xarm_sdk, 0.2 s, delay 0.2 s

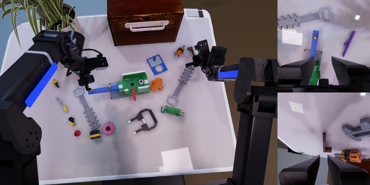R 586 -403 44, 78 -5 -62, -6 99 -15, 16. L 502 146 165, 10 -1 -100, 98 19 9, 38. Camera 206 -40 759, 30 -3 -95, -16 -99 -2
right.set_servo_cartesian([586.4, -403.3, 44.2, -166.1, 50.4, -165.9])
right.set_gripper_position(150)
left.set_servo_cartesian([502.4, 145.7, 165.0, 174.8, 1.8, 100.9])
left.set_gripper_position(358)

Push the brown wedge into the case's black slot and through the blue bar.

right.set_servo_cartesian([600.1, -402.6, 31.9, -166.4, 50.1, -166.1])
right.set_gripper_position(138)
left.set_servo_cartesian([502.7, 145.7, 164.9, 174.7, 1.8, 100.9])
left.set_gripper_position(355)
